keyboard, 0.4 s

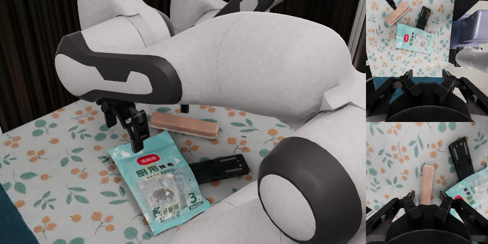R 15 903 1072, 0 100 -2, -18 -2 -98, 72. L -111 696 721, 3 100 -1, 62 -3 -78, 85. Camera 1010, 0 68 74, 100 0 0

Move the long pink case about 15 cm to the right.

R> f4 e4
